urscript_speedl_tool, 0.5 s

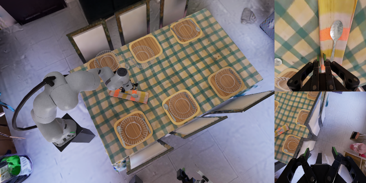R 289 1011 -163, 31 88 37, 76 1 -65, 88. L -102 1389 460, 0 100 0, -20 0 -98, 18. Camera 1412, 0 96 29, 100 0 0

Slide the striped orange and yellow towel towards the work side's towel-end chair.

speedl(in_tool([0.000, 0.000, 0.000, 0.00, 0.00, 0.00]), a=5) # right
rq_move(0) # right
speedl(in_tool([-0.033, 0.027, -0.169, -0.01, 0.01, 0.00]), a=5) # left
rq_move(80) # left
